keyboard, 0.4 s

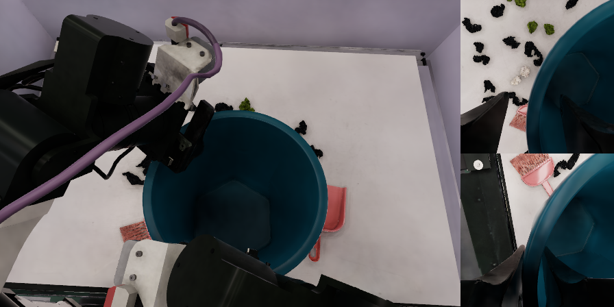R -30 433 -19, -60 78 17, 20 -6 98, 18. L -69 421 181, 48 75 45, 76 -9 -65, 59. Camera 763, 0 94 34, 100 -1 0

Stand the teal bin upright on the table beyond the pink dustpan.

R> x18
